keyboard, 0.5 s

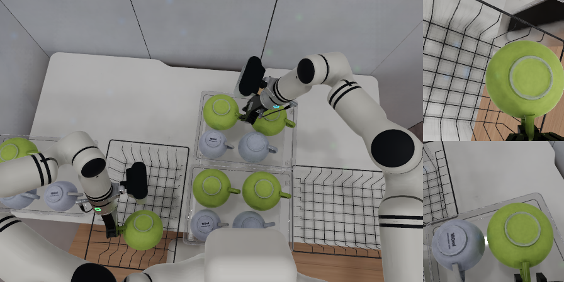R 96 842 338, -33 94 10, 34 2 94, 22. L -257 883 18, -6 92 -39, 19 -38 -91, 11. Camera 1032, 0 96 29, 100 0 0

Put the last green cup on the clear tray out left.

R> d1 r24 w1 z39 L> a5 r16 w19 i6 q15 j4 x11
